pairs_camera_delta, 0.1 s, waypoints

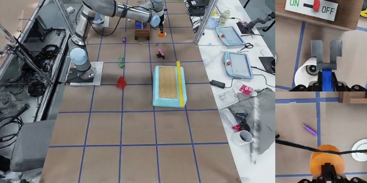R 224 -558 1313, 27 47 84, -2 -87 49, 11. L 221 -835 1452, 0 49 87, -21 -85 48, 17. Camera 997, -1 -49 -87

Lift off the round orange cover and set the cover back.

R: position x=+26 y=-70 z=+75 rotation rx=-0.1 ry=+0.0 rz=+0.1 grip=-11 | L: position x=+17 y=-51 z=+87 rotation rx=-0.1 ry=-1.9 rz=-3.5 grip=-17
